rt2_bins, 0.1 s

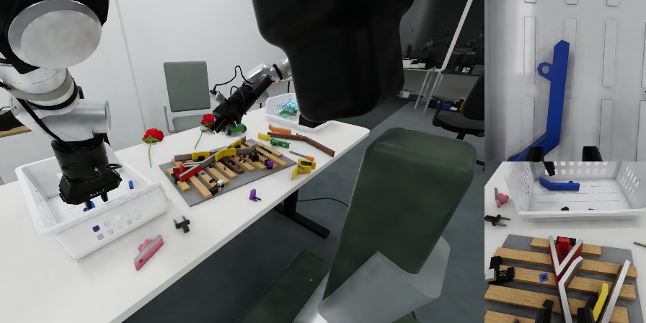R 338 21 153, 0 88 -48, 100 2 3, 20. L 293 452 87, 28 3 -96, 7 -100 0, 30. Camera -295 509 447, 62 -62 -48, -70 -71 0

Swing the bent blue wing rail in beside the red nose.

0 128 128 128 128 128 128 200 128 128 128 128 128 125 168
